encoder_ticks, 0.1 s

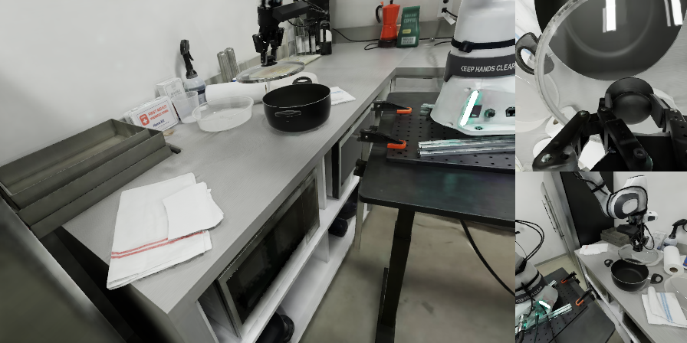R joints -12 17 -7 -126 4 154 -5, 570 -195 229, 17 -6 -98, 28 96 -1, 47. Camera 117 724 439, 46 -71 -54, -88 -44 -17
1915,2240,1966,612,2097,3804,1988,47

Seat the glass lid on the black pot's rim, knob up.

1890,2140,1968,491,2115,3841,1926,7
